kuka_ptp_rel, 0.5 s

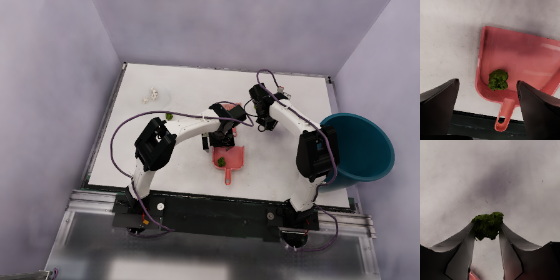R joints 25 109 84 -53 32 55, 376 -208 89, 38 -41 -83, -58 -80 12, 27. L joints -50 117 95 -64 -11 -62, 253 13 69, 18 8 -98, 22 -97 -4, 74. Camera -161 19 947, 46 3 -89, 8 -100 1

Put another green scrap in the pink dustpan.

R: PTP_REL {A1 2.84, A2 -1.55, A3 -1.37, A4 0.54, A5 -4.47, A6 -7.04}
R: GRIP(25.3)
L: PTP_REL {A1 9.13, A2 -2.15, A3 -3.17, A4 1.87, A5 0.23, A6 4.07}
L: GRIP(74.7)
